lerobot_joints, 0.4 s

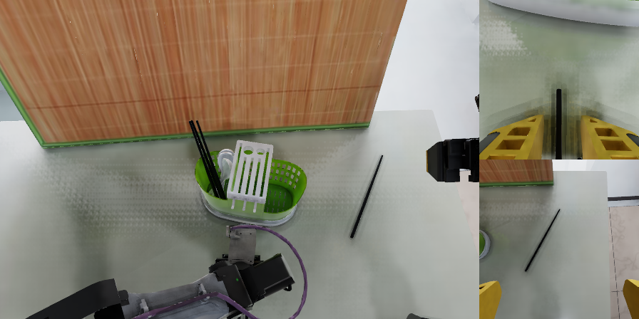R joints -13 77 99 -83 -5 -11, 275 -358 315, 49 -2 -87, -1 -100 1, 93. L joints -70 104 54 -26 -27 -61, 189 14 14, 50 -5 -87, -9 -100 1, 25. Camera 32 22 849, 44 -2 -90, -5 -100 -1
{"right_j1.pos": -12.9, "right_j2.pos": 76.8, "right_j3.pos": 98.8, "right_j4.pos": -83.2, "right_j5.pos": -5.2, "right_j6.pos": -10.9, "right_grip.pos": 100, "left_j1.pos": -69.6, "left_j2.pos": 104.1, "left_j3.pos": 54.4, "left_j4.pos": -25.8, "left_j5.pos": -26.6, "left_j6.pos": -61.3, "left_grip.pos": 27}

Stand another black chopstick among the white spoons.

{"right_j1.pos": -12.9, "right_j2.pos": 76.8, "right_j3.pos": 98.8, "right_j4.pos": -83.2, "right_j5.pos": -5.2, "right_j6.pos": -10.9, "right_grip.pos": 100, "left_j1.pos": -69.2, "left_j2.pos": 104.1, "left_j3.pos": 53.8, "left_j4.pos": -25.2, "left_j5.pos": -26.7, "left_j6.pos": -60.6, "left_grip.pos": 28}
